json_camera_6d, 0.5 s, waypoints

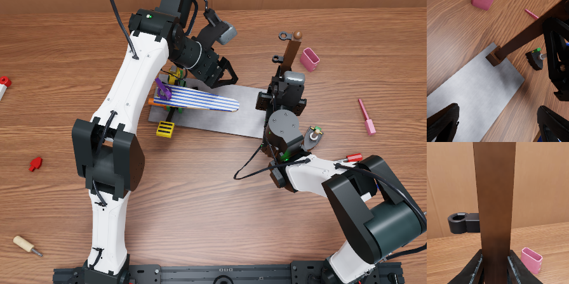R 160 -158 824, 17 -93 33, 99 16 -4, 20. L 25 -162 830, 70 21 68, 49 56 -67, 69. Camera 912, 0 -33 -95
{"right": {"position": [0.160, -0.158, 0.824], "rotation": [0.021, -0.331, -0.943, 0.986, 0.163, -0.036], "gripper": 0.020}, "left": {"position": [0.025, -0.162, 0.830], "rotation": [0.519, -0.804, -0.289, 0.490, 0.557, -0.670], "gripper": 0.069}}

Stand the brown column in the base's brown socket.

{"right": {"position": [0.160, -0.156, 0.832], "rotation": [0.018, -0.334, -0.943, 0.986, 0.161, -0.038], "gripper": 0.000}, "left": {"position": [0.024, -0.161, 0.830], "rotation": [0.520, -0.804, -0.288, 0.490, 0.557, -0.670], "gripper": 0.070}}
